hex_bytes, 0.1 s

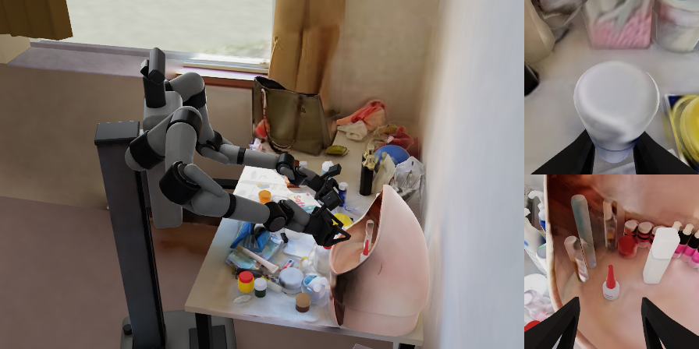R 230 1044 1241, 86 44 25, 28 1 -96, 50. L 290 1248 1664, 84 50 -22, -25 0 -97, 29. Camera 1287, 0 56 83, 100 0 0

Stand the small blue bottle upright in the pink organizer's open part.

8027C67D88197ED7FD70684F7FC7D6800800800C87
